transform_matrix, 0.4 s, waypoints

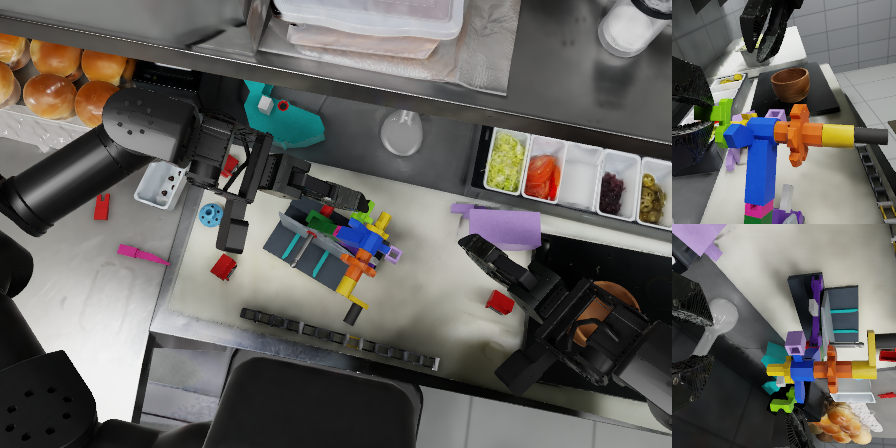R 364 -170 281, 46 64 -61, 19 60 77, 29. L 390 6 279, 3 -85 -53, 17 53 -83, 13. Camera 153 -9 1110, 23 6 -97, 23 -97 0
right matrix: -0.865 0.190 0.464 0.364 0.476 0.604 0.639 -0.170 -0.159 0.774 -0.613 0.281; gripper: 0.029
left matrix: -0.985 0.169 0.033 0.390 0.062 0.526 -0.848 0.006 -0.160 -0.834 -0.529 0.279; gripper: 0.013

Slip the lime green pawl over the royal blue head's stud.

right matrix: -0.864 0.190 0.465 0.364 0.476 0.605 0.638 -0.170 -0.160 0.773 -0.614 0.281; gripper: 0.030
left matrix: -0.968 0.235 0.087 0.387 0.116 0.730 -0.674 -0.002 -0.222 -0.642 -0.734 0.280; gripper: 0.000
